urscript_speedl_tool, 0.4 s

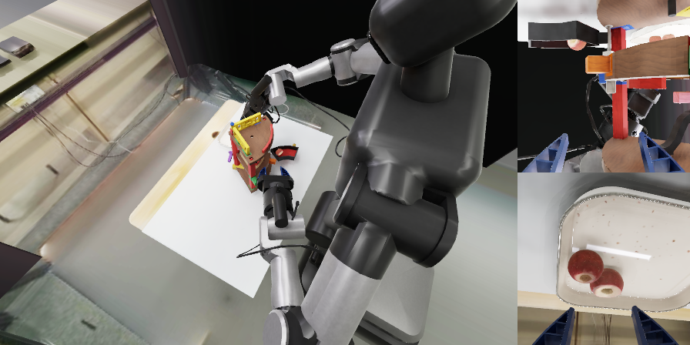R -93 847 777, -51 85 12, -20 1 -98, 44. L 51 740 458, -3 39 92, -100 -1 -3, 54. Camera 910, 0 86 51, 100 0 0

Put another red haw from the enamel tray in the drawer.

speedl(in_tool([-0.002, 0.008, 0.011, 0.01, -0.01, 0.03]), a=5) # right
rq_move(147) # right
speedl(in_tool([0.000, 0.000, 0.000, 0.00, 0.00, 0.00]), a=5) # left
rq_move(118) # left
